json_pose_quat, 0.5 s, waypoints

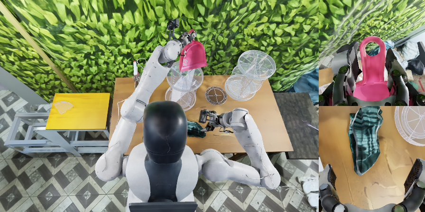R 278 -258 177, 28 59 -76, 95 -26 15, 120. L 669 -186 493, 75 -62 -21, -35 -65 68, 41. Camera -137 7 1208, 46 0 -89, -2 -100 -1
{"right": {"position": [0.278, -0.258, 0.177], "rotation": [0.148, -0.729, -0.590, -0.313], "gripper": 0.120}, "left": {"position": [0.669, -0.186, 0.493], "rotation": [0.418, 0.778, 0.027, 0.469], "gripper": 0.041}}

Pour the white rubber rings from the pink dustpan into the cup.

{"left": {"position": [0.640, -0.244, 0.508], "rotation": [0.430, 0.724, -0.089, 0.532], "gripper": 0.000}}
